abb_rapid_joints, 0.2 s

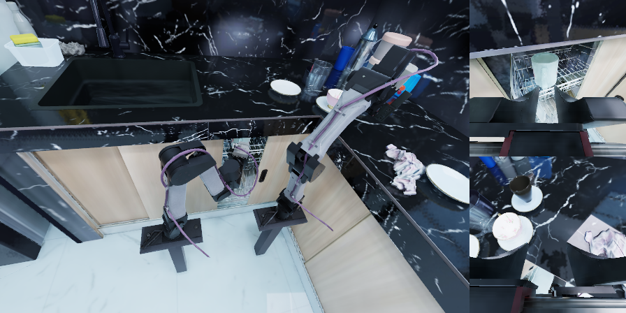R joints -64 75 125 -75 -2 6, 124 -467 105, 43 -80 -42, -90 -42 -11, 87. L joints -70 97 25 85 -46 11, 249 -79 -187, 91 -38 16, -39 -92 -1, 33. Camera -331 150 416, 65 -24 -72, -22 -97 11
T_ROB_R: MoveAbsJ [-64.4,75.0,125.3,-75.2,-2.2,5.9], vmax, fine, tool0;
T_ROB_R: g_MoveTo 86.6;
T_ROB_L: MoveAbsJ [-70.0,96.9,25.1,85.4,-46.2,10.6], vmax, fine, tool0;
T_ROB_L: g_MoveTo 33.4;

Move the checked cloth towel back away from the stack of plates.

T_ROB_R: MoveAbsJ [-70.7,71.2,121.8,-74.8,-1.4,5.6], vmax, fine, tool0;
T_ROB_R: g_MoveTo 87.0;
T_ROB_L: g_MoveTo 34.2;
